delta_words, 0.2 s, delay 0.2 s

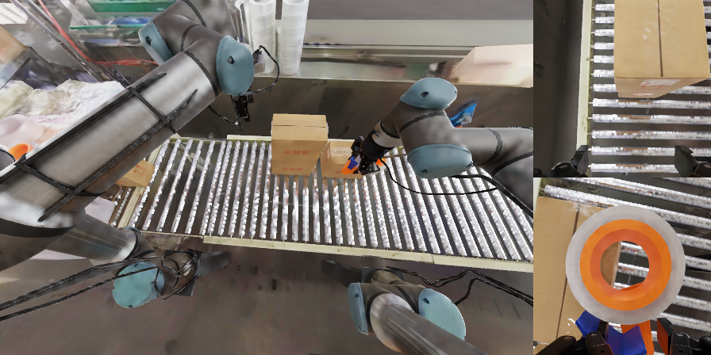R 320 532 274, 0 100 0, 11 0 -99, 54. L -77 415 443, 16 99 -2, -7 0 -100, 88. Camera 740, -3 92 39, 100 4 0

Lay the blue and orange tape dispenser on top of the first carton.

R right 3 away 37 tipaway 0 close 40 L right 0 tipaway 0
